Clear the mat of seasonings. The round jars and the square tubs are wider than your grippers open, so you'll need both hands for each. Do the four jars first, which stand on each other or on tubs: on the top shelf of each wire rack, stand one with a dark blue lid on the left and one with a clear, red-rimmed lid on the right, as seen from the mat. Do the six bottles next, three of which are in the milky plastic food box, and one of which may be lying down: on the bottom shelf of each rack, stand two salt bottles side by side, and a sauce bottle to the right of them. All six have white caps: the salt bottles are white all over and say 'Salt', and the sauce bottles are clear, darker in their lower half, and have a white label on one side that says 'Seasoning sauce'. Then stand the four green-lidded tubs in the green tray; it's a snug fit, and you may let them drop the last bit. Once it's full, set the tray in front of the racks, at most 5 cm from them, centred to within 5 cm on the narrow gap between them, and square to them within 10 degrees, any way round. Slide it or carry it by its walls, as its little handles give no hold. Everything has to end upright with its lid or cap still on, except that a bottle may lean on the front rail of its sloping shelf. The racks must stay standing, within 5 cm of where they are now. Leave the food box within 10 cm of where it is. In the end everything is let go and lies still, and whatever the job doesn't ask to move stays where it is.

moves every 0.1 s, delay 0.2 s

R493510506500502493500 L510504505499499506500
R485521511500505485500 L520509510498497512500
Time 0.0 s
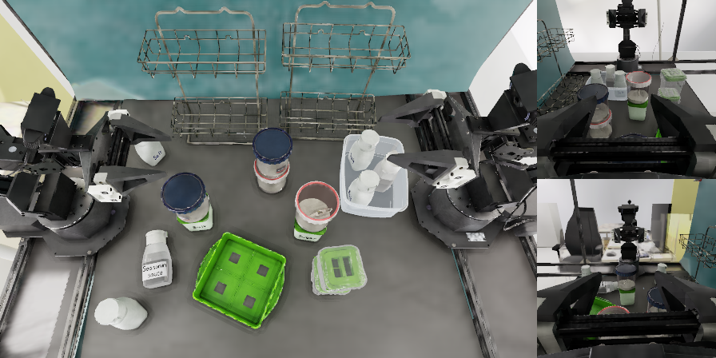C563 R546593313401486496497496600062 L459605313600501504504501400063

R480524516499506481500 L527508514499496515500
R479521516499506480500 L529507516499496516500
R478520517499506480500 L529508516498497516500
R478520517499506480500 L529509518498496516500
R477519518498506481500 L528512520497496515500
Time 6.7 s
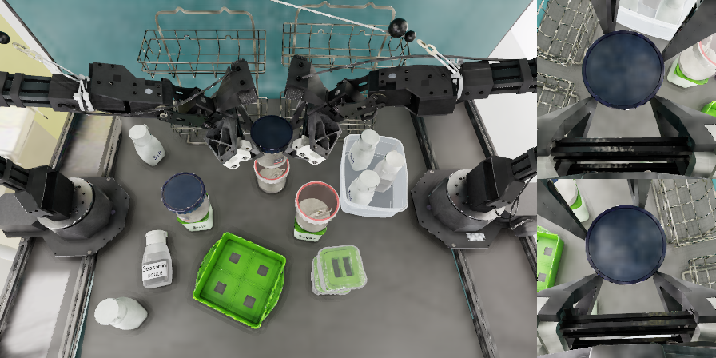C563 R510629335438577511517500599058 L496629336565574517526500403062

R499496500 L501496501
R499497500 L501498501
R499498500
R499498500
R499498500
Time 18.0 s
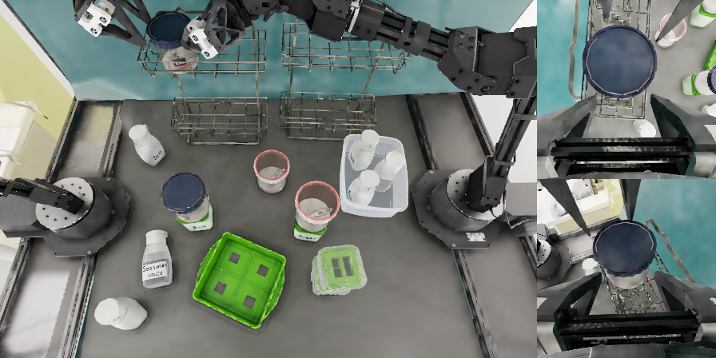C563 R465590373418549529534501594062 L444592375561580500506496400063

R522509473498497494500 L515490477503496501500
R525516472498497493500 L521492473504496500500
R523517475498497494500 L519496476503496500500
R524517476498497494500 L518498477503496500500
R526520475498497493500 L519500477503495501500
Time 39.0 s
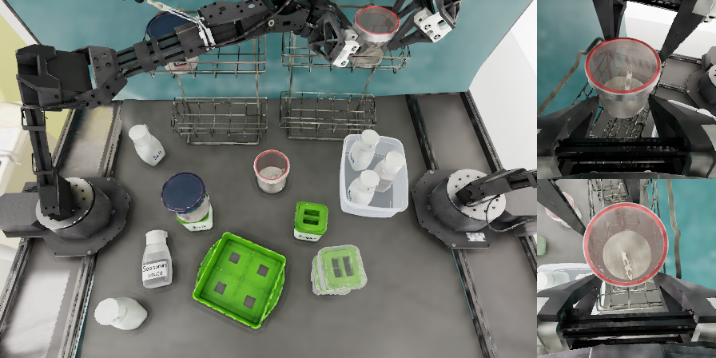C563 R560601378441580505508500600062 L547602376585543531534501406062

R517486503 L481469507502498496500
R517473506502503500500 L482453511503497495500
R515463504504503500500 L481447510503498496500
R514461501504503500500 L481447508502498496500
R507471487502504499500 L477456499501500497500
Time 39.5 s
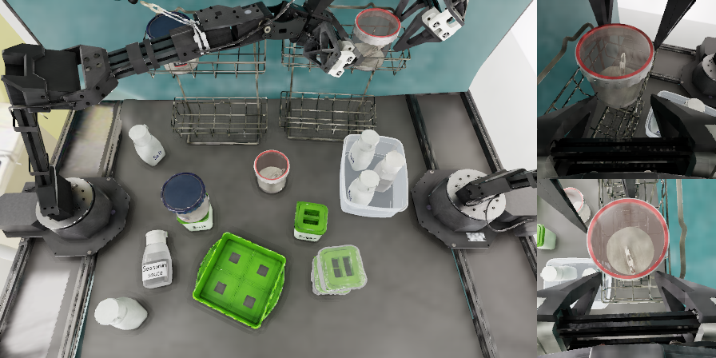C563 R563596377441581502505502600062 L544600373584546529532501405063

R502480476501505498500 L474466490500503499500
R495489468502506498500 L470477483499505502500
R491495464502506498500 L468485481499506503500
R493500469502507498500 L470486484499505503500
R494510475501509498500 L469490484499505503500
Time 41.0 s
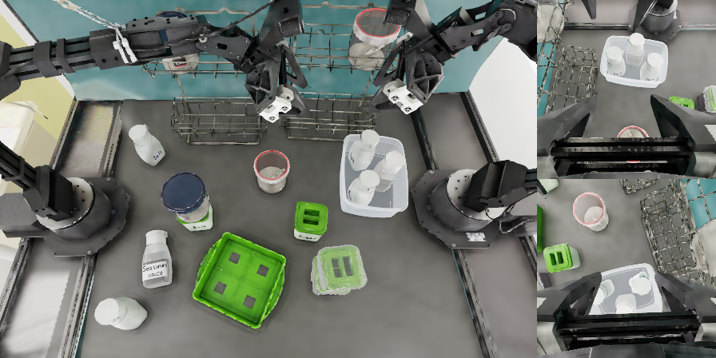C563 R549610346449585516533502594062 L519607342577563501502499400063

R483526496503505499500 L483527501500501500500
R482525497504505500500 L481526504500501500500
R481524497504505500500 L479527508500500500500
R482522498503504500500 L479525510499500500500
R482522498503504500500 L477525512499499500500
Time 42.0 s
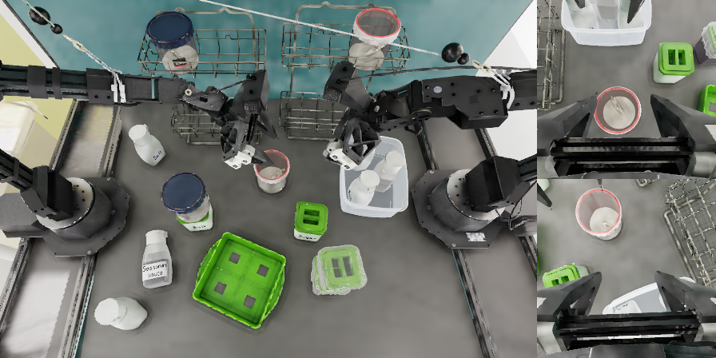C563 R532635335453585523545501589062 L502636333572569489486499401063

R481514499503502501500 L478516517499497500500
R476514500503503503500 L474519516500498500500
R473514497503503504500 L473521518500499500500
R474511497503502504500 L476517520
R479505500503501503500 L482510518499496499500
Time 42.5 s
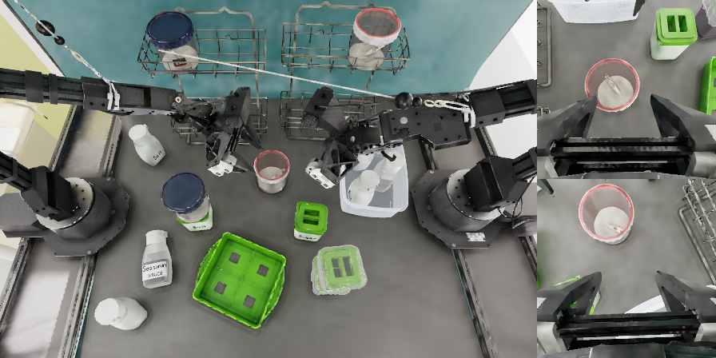C563 R524646330455586525549500587062 L493647334570570486481499402063

R482503505503501503500 L489507516499496499500
R483501507503501503500 L493506514499497499500
R483500506502501503500 L495506513500497499500
R484497506502501504500 L495508514499496500500
R487495508502501504500 L496506514499496500500
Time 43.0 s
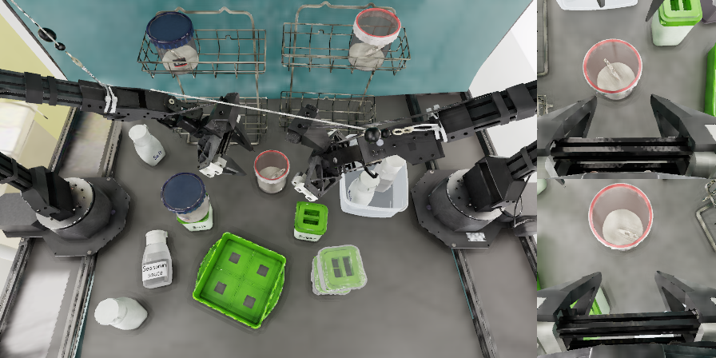C563 R519652328455586526550500587062 L489650335571569485480499402063

R488494509502500504500 L498504514499496500500
R488494510502500503500 L500504513500496500500
R488494512502501503500 L502503513500496500500
R488494513502501503500 L504502512500496499500
R488494514502501504500 L504501512501497499500
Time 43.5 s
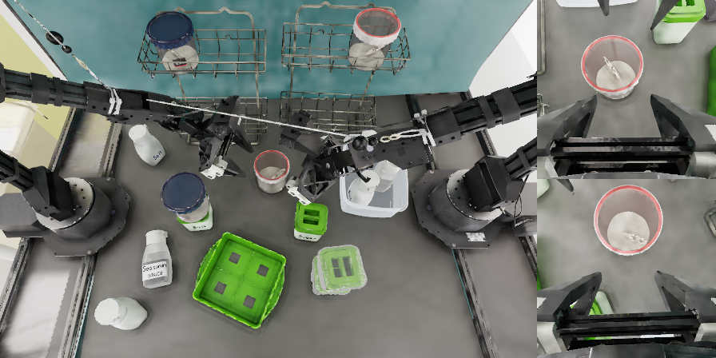C563 R516654327455586525549500587062 L490653336571569485480499402063

R490491513503501504500 L503498511501497499500
R493490514503502503500 L502497511500497499500
R494489513502502503500 L501496511500497499500
R494489513502502503500 L500498511
R495490513502502503500 L500497511
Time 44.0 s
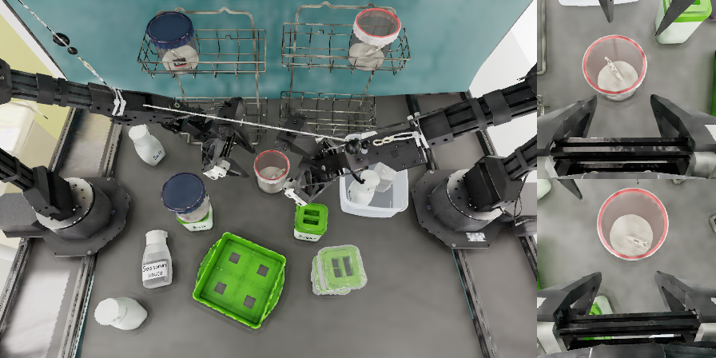C563 R514655327454585525548500587062 L491654336571569486481499402063

R494489513502502504500 L500498510
R496491510502502503500 L500499508
R497493506 L500499506
R498495503 L500499503
R499496502 L500500501
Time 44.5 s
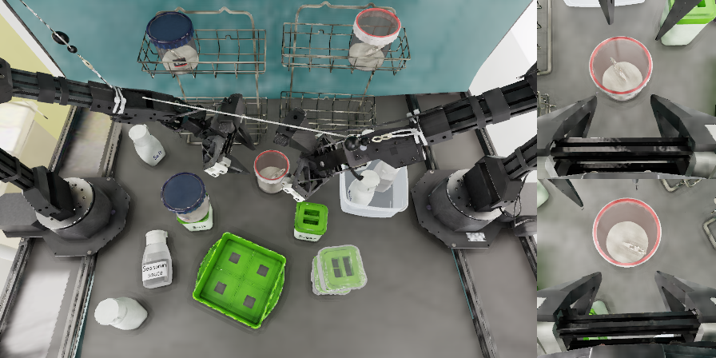C563 R513654330453584527550499587062 L491653338571569487482500402063

R500497501
hold
hold
hold
hold
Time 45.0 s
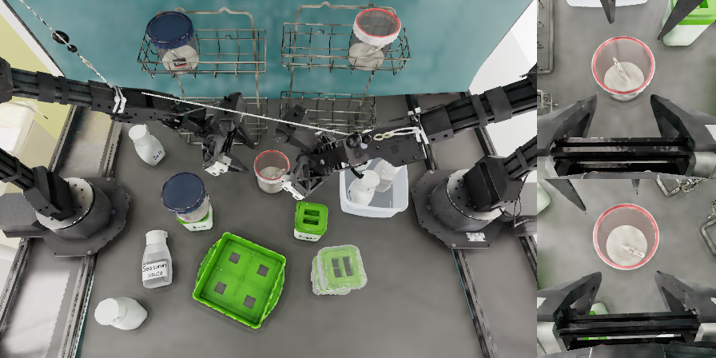C563 R513653330452583528550500587062 L491653339572569487483500401063

R502516502500500498500 L499514498499500501500
R503530503500499496500 L499528496499500502500
R500534505500499496500 L503530496
R497530505 L506525496499500501500
R495520505500500498500 L508514495
R494512504499501499500 L509508493
R493505504 L508501493
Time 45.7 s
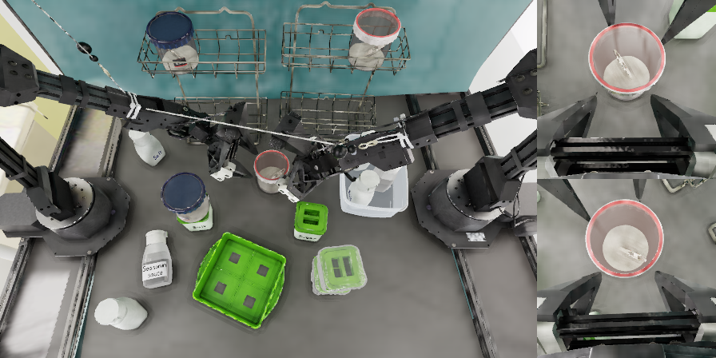C563 R511661332454584528550499587062 L493662340571569487484499401063

R494502503499500500500 L507499491501503500500
R496502502500500501500 L505498491501503499500
R497501502 L503499492501503500500
R499503501 L502499493
R500503500 L502499494
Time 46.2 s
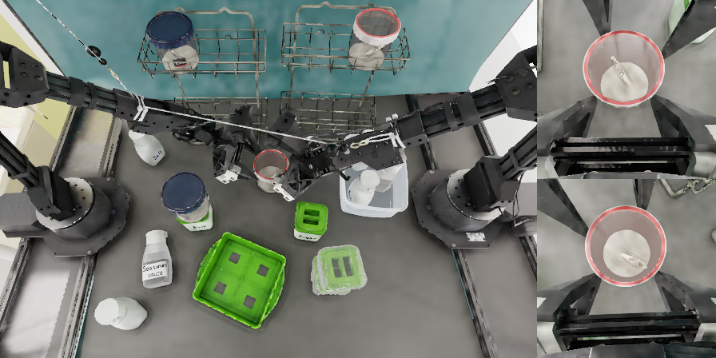C563 R508661333452583528551500586062 L495662338571569487483499401063

R501505501500500499494 L501500494500502500494
R501504500500500499494 L500500495500501500494
R500503500500500499491 L501499494500501499492
R501503500500500499492 L500498495500501499492
R499497500500499500492 L501493494500501499492
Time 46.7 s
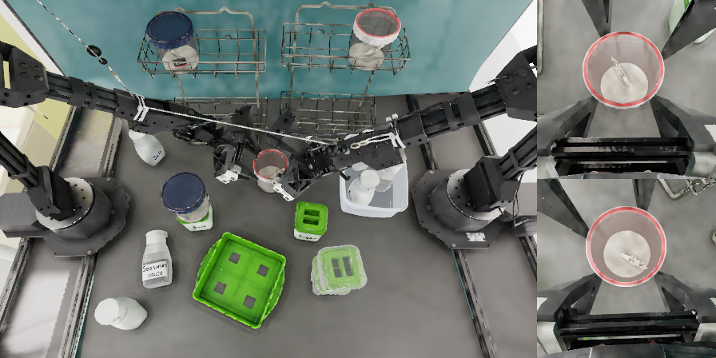C563 R508661333452583528551500586061 L495662339571569487483499401062

R499492500500500501490 L501489495
R499487500500500501504 L501484495
R498482500 L502480496
R498478500 L502476495501502498490
R498476500 L502475496501502498490
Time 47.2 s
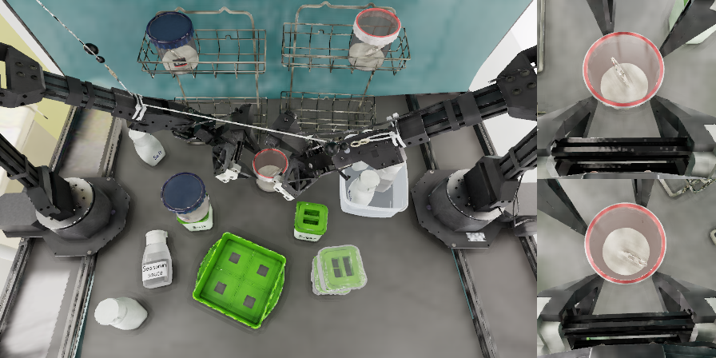C563 R509659333453584528551500586056 L495660339571570488484499401062

R499475500 L502473496501502498490
R499473499 L502470497
R499480500 L502477497501501498490
R498488499 L501485496
R498493499 L502490497502502498490
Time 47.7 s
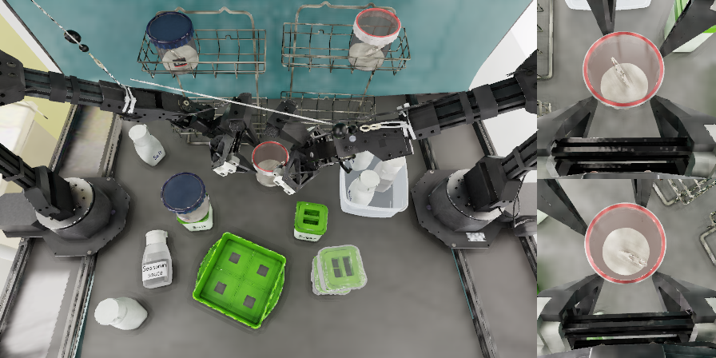C563 R509651333453584528551500586056 L495652339571569487484499401062

R498493499 L502492497
R498494499 L503491497
R499494499 L502492497
R499495500 L502493497
R499497499 L502494497
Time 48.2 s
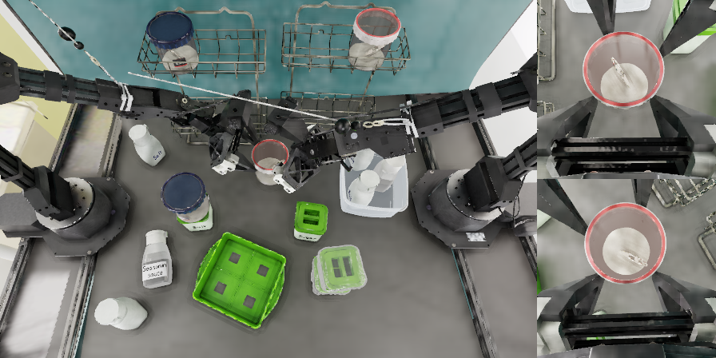C563 R509650333453584528551500586055 L495651339571569488484499401062

R498498500 L502497497
R499499500 L502498497
L502497498
L502498497
L502498497
L501499497
L502499498
L502499498
L502499497
L502499497
L501499497
R498499500 L501499497
L502499498
R499490501500499501500 L501489497
R498479502 L501479495
R498470503501498502500 L500471496500499501490
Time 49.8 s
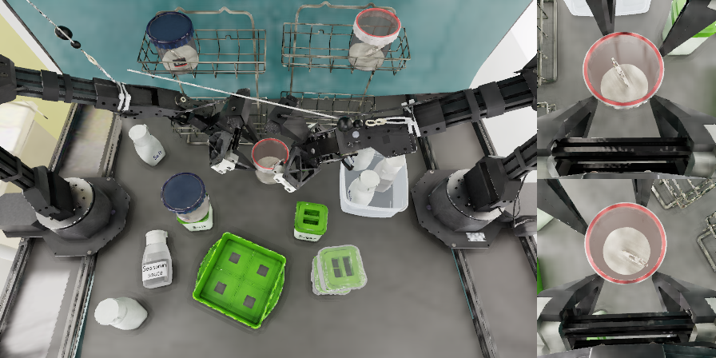C563 R509649333452583528551500586055 L495650339571569488483500401061

R498466503501498502500 L500467497501498501490
R497464504502498502500 L500464498502498502490
R496462505501498503500 L499464499502498502490
R496461505501498503500 L499462500502498502490
R495460506501498503500 L498462501502498502490
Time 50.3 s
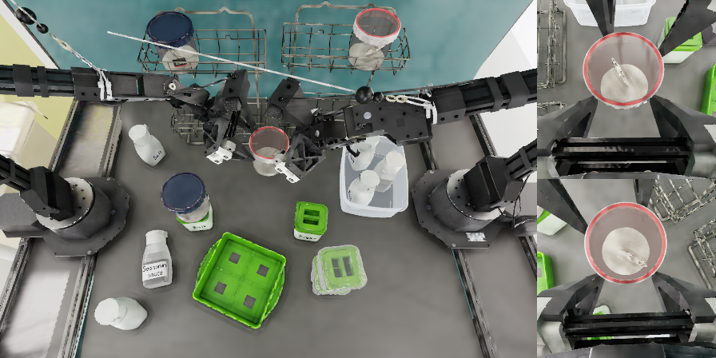C563 R508636333450582527547500588055 L494637338570570490487499401061

R494458507502497503500 L498461501502498502490
R494457507502497504500 L497461502502497503490
R493457508502497504500 L496460503501497503490
R492456509502496504500 L496460504501496503490
R490457511502496504500 L494460507501495504490
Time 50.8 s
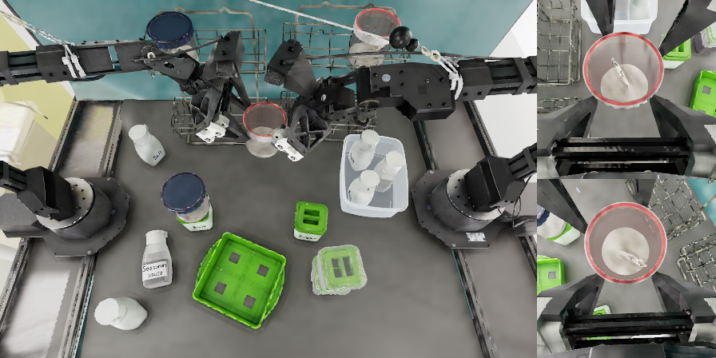C563 R506619335445579526542499591055 L492618340568573494491500400061

R488460513502496504500 L493460511501495505490
R485461514501496505500 L492464513500495506490
R483462517501496505500 L491468516499494507490
R482463521502495506500 L489470520499493508490
R481464524502494507500 L489472523499493508490
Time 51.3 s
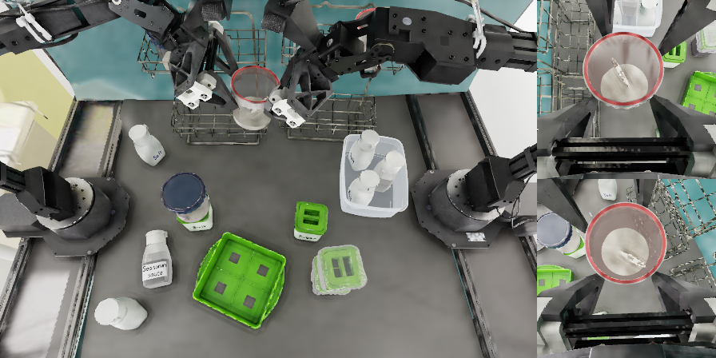C563 R501597340437574524535499594055 L487596343563578500498502400061

R481468530502494508500 L490478529498492509490
R482472533501494508500 L491482533498492509490
R484480538500495508500 L493491538498492509490
R487486540500495508500 L496497541497492509490
R490491539500495508500 L498503540497493508490
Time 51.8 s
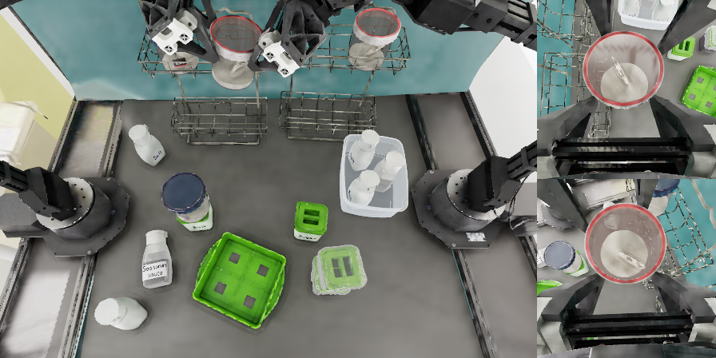C563 R495583352428566520524498597055 L480581354555583506507503400061

R492495535500496507500 L500507537497494506490
R494498525499498505500 L502510529498495504504
R495500521499499504500 L502512524498496504500
R496501518499499504500 L503513522497497504490
R497501518499499504500 L504514522497497503490
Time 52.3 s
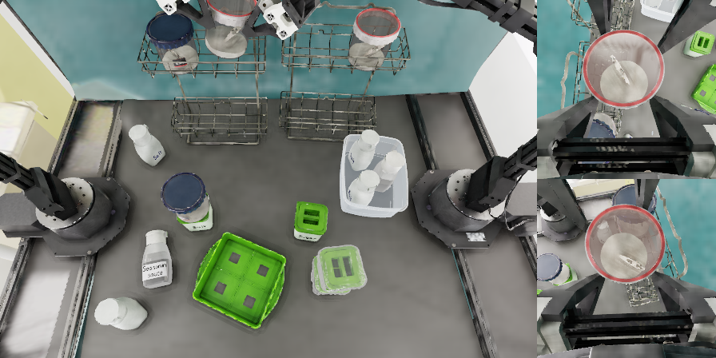C563 R493580365422560516518497598055 L478578366549587509514503401060

R497501515498499504500 L503513519497497503504
R496500510498500503500 L503512514498497502500
R497502508498500502500 L503515513498498502500
R497505508 L503517512498498502500
R498506509 L503519514498498502500
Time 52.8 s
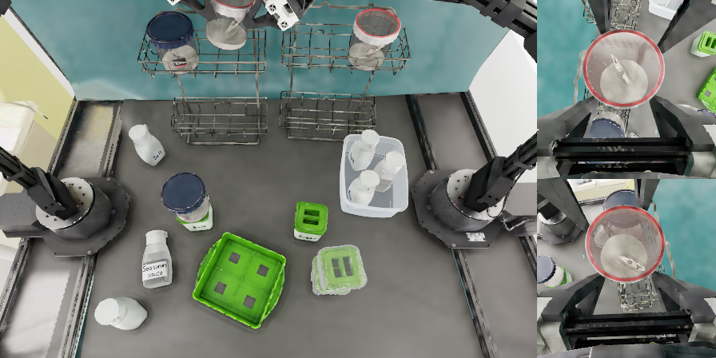C563 R492581370420558514516497599055 L478578370548587510516503401060

R498508510 L503520513498498502500
R498508509498501502500 L503521513497498502500
R498508507498501502500 L504519510497499502500
R498507504497502501500 L503518508497499503500
R499506502497502501500 L504517506497499503500
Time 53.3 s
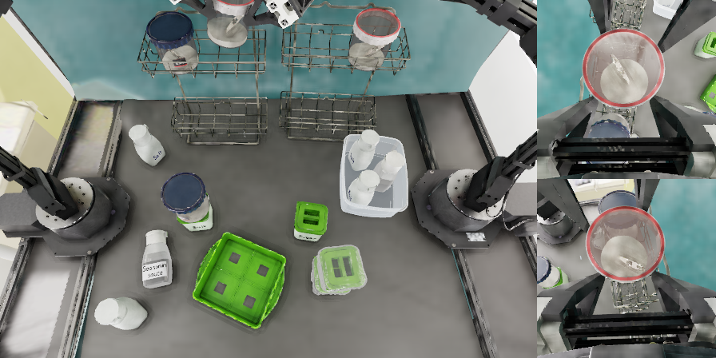C563 R492581373419557515515496599055 L478579373548587511516504401060

R499507502497501500500 L504517506497499503500
R499505502497501501500 L504517505497499502500
R499506502497501501500 L504516505497499502500
R499504501 L504514504497499502500
R498501498 L503509502
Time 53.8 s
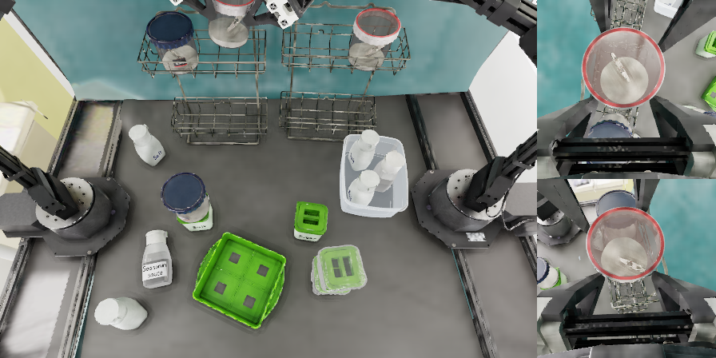C563 R493582374419557515516497599055 L478581374547588511517503402060

R497502497 L503505499
R497501496 L503503498
R497500497 L503503498
R497501496 L503502498
R497500496 L503502498
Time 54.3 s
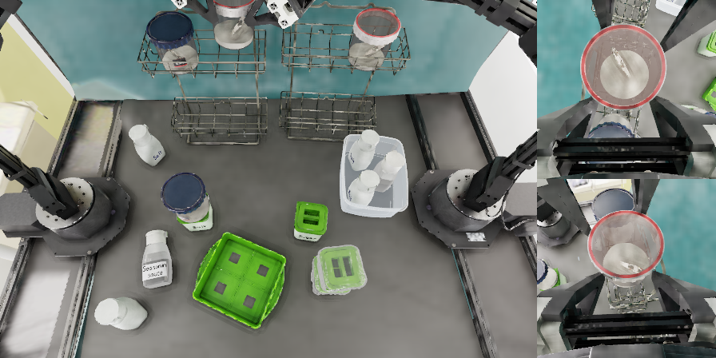C563 R493583374419557515517498599055 L478583375546588510518502402060

R497500496 L503502498
R497500496 L503502498
R497500496 L503502498
R498500497 L503502498
R497500496 L503502498
R497501496 L503502498
R496511499498499499500 L502509499
R494522502497500498500 L500516502498500500500
R494523502 L500519502
R496518500 L501516500
R498513497500499501500 L502515498
R499511496 L503515497
R499511496 L503515497
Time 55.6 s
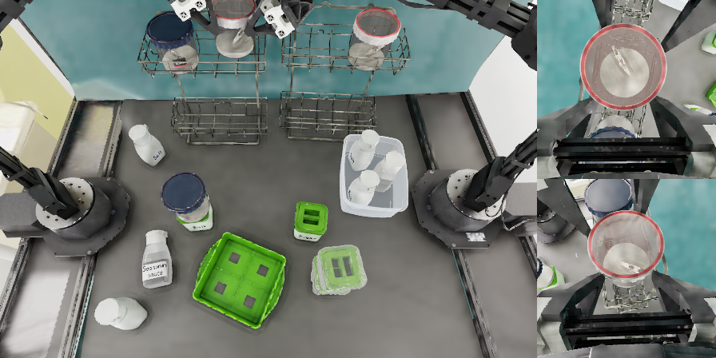C563 R492591376420559514518499598055 L477591377544589509518500402060

R499509495 L504512496
R499502495 L504507496
R499501494501499502500 L504505496
R499501495501499502500 L504504496501501498500
R499500494501499503500 L503504496
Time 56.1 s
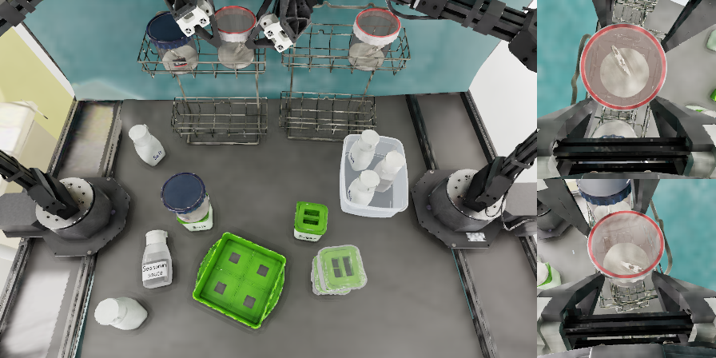C563 R492597376420559515518500598055 L477597377544589509518500402060

R499500494 L504504496
R499502494 L503505496
R499503494 L503507497
R499504495 L504506497
R499503495 L504504496
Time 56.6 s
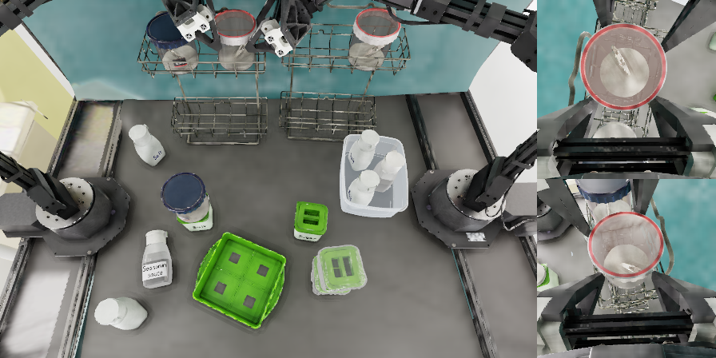C563 R492598376419556515518499598055 L477599377545589510518502402060

R499503494 L504504496
R499503494 L504504496
R499502495 L504504496
R499503495 L504503496
R499503494 L504504496
R499502494 L504503496
R499503495 L504503496
R499502495 L504504496
R499502495 L504503496
R499503495 L504504496
R499502495 L504503496
R499502495 L504504496
R499503495 L504503496
R502505496499499498514 L500505496499501500514
R506506497499499498508 L495507497498500501500
R509506496499499498505 L491506497
R513505496 L486500500
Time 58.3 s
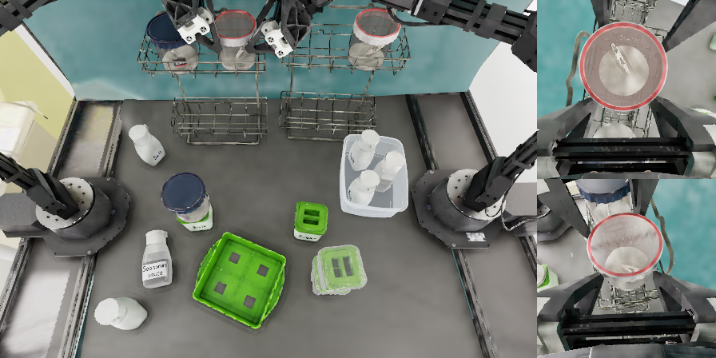C563 R492599376419556515518499598062 L477601376545589508517500401063

R514490497 L484484502
R513477500502500499500 L484470505502498499500
R511470498 L484461504503498498500
R510465495 L482458503503497498500
R506471486501499499500 L480468491502498497500
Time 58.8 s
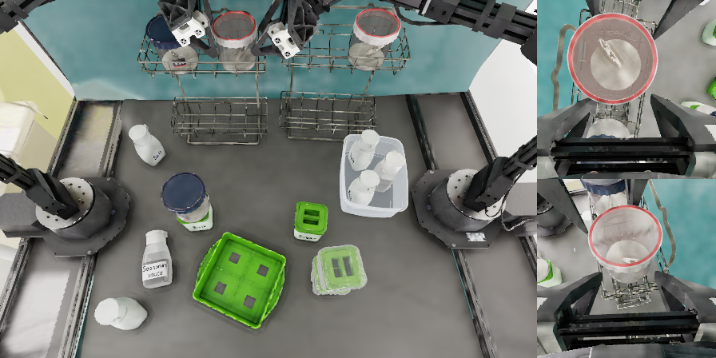C563 R495596375420558515518499598062 L475597373545589505514499401063

R503478478501499497500 L479478479502498497500
R497487466500498496500 L478488471502499497500
R494491459500498495500 L479497466501500497500
R495493463501498496500 L481500469
R496499463501498495500 L482507471
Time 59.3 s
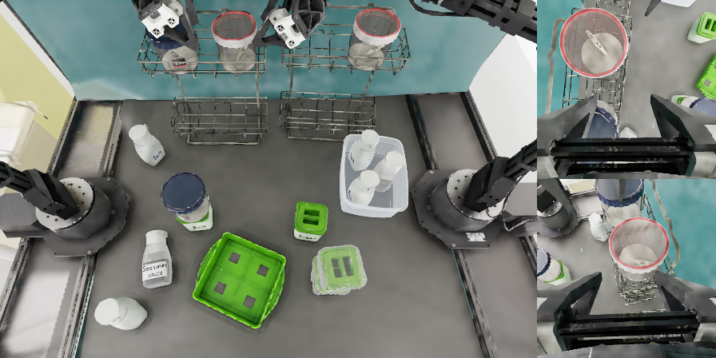C563 R496589368422560515519500598062 L469589364548588506513499401063

R496504464501499495500 L482514472501498499500
R495509463500499494500 L482517473
R494515462500499494500 L482520475501498499500
R493521464500499493500 L483524476
R492526465501499493500 L485527477501498499500
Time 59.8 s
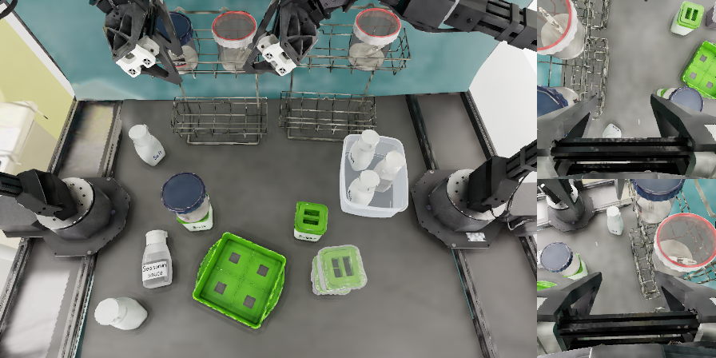C563 R493590352425565513518500598062 L463593348550586505511499401063

R494519478501499495500 L489519487
R493522478501499495500 L489519487
R493527477501500495500 L487524485501497499500
R491530470501500495500 L486527480
R490532466501499495500 L485528480501499499500
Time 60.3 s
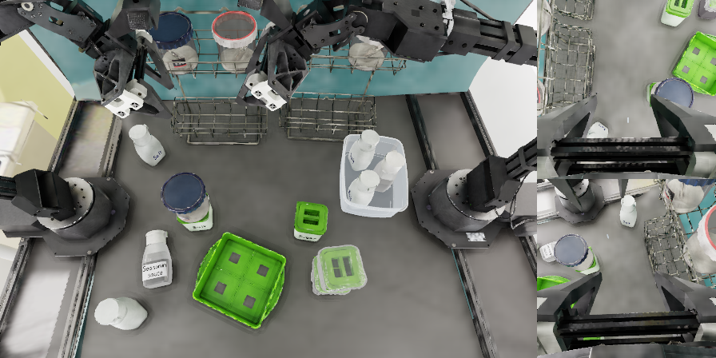C563 R489596340428568513518500598062 L458602337552585505511499401063

R490533468501499495500 L485528481502499499500
R491534472501499495500 L486526483502499499500
R491533473502499495500 L487526484502499498500
R490535473502499495500 L486526485
R491533474502499495500 L488524486501498499500
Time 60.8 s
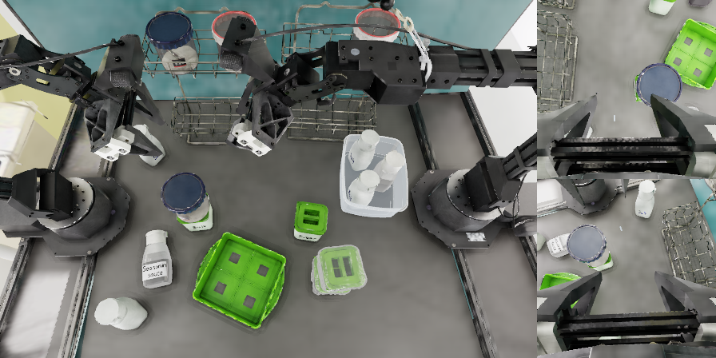C563 R485607326430571512518501598062 L452613325555583504509499400063

R488531474502499496500 L487524486502498499500
R486530473501499496500 L487526486502499499500
R489523479502499497500 L490521489
R488519481501499497500 L491518491503499498500
R487516484501500497500 L491516492502498497500
